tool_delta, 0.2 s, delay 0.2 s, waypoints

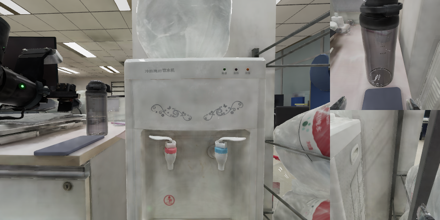R 289 -47 169, 3 6 100, 100 -2 -3, 88. L -253 -4 340, 5 21 98, 100 1 -6, 58. Camera 108, 0 3 100, 100 1 0

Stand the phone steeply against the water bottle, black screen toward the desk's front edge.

R500500500 L468503481499485500529
